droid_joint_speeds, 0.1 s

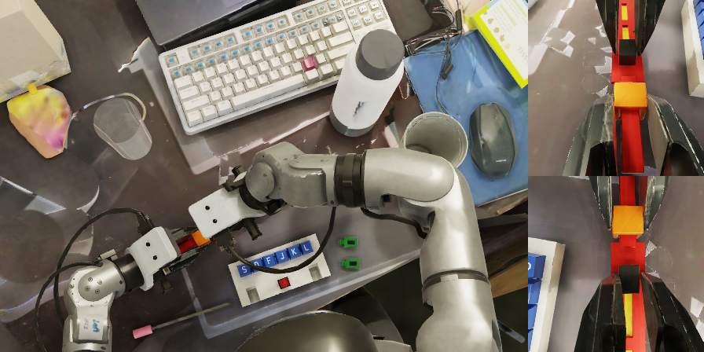R joints -75 -28 79 8 34 35 40, 247 37 36, -11 47 -88, 97 22 0, 14. L joints -14 45 -21 15 -18 -11 -58, 236 87 21, 19 -88 -44, -98 -21 1, 22. Camera 108 26 984, 19 -6 -98, -30 -95 0

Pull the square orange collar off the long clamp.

[0.00, 0.01, 0.00, 0.00, 0.00, 0.00, 0.00, 0.97, 0.09, 0.13, 0.15, 0.34, -0.13, -0.38, -0.28, 0.88]
